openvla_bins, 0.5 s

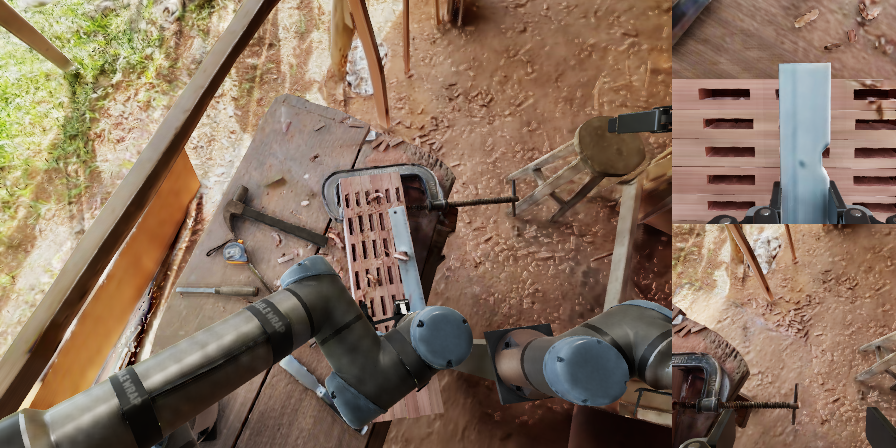R 467 -157 546, -6 -19 98, 99 -9 5, 88. L 133 234 732, 0 31 95, -12 -95 30, 32. Camera 897, 0 -31 -95

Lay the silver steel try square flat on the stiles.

128 128 128 128 128 128 255 127 132 137 128 128 128 0
